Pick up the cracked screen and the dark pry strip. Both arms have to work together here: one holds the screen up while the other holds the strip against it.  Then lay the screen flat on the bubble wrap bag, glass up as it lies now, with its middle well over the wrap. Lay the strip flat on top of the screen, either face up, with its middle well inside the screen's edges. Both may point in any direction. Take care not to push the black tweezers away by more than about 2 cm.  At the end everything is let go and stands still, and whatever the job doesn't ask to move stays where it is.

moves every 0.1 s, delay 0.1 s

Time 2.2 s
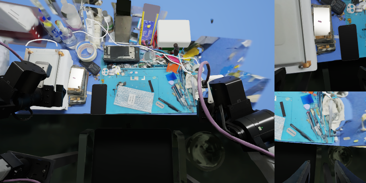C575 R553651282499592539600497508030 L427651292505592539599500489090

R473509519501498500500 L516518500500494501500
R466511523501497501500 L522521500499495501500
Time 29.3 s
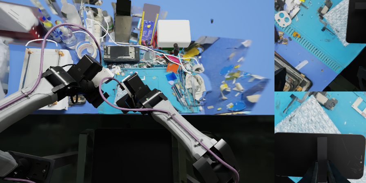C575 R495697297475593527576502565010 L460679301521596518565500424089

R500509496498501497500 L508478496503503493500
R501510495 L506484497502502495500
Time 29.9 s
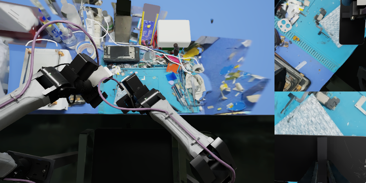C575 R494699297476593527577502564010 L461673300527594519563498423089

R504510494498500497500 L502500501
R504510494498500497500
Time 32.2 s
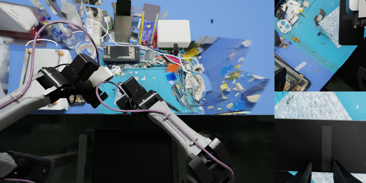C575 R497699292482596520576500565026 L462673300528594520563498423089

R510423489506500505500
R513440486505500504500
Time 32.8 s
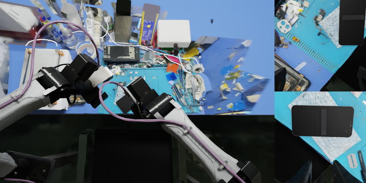C575 R502679285481596522576500565026 L462673300528594520563498423089

R499480503504500503500
R498479504504500503500
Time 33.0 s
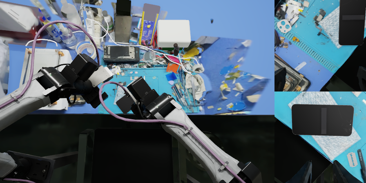C575 R503679285481596522576500565026 L462673300528594520563498423089

R498479504504500504500
R498479504504500504500
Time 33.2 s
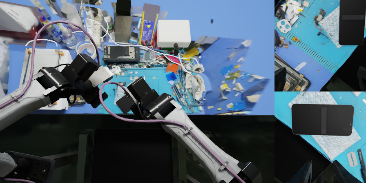C575 R503679285481596522576500565026 L462673300528594520563498423089

R497481504504500503500
R498487504503500502500
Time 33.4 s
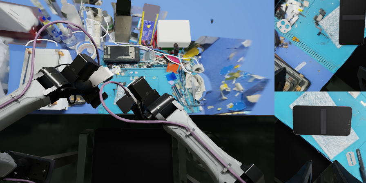C575 R503677285480595523576500564026 L462673300528594520563498423089

R498495503
R499500502
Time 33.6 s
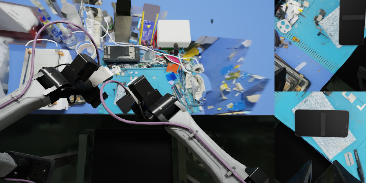C575 R502674286478594525576500564026 L462673300528594520563498423089

hold
hold
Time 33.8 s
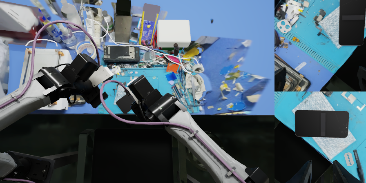C575 R502674286478594525576500564026 L462673300528594520563498423089

R499502501
R500503500
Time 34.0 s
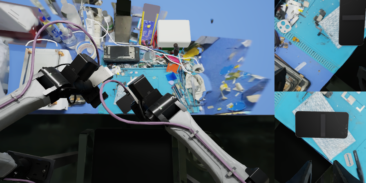C575 R502673286478594526576500564026 L462673300528594520563498423089

R500504500
R500504499
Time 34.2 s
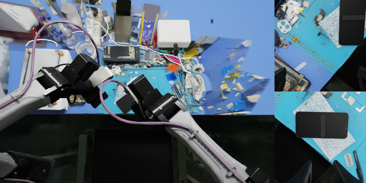C575 R502673286478594526576500564026 L462673300528594520563498423089

R500504499
R500504499
R500504499
R500504499
R500504499
R500504499
R500504499
R500504499
R500504500
R500504499
R500503500
R500503500
R501502500
hold
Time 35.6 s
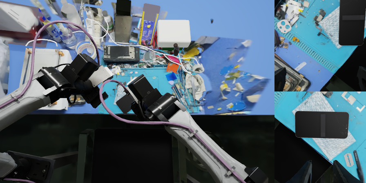C575 R502674286478594525576500564026 L462673300528594520563498423089

hold
hold
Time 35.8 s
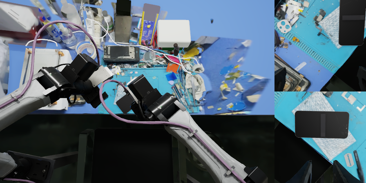C575 R502674286478594525576500564026 L462673300528594520563498423089

hold
hold
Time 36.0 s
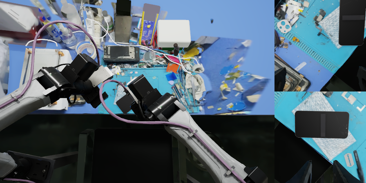C575 R502674286478594525576500564026 L462673300528594520563498423089

done
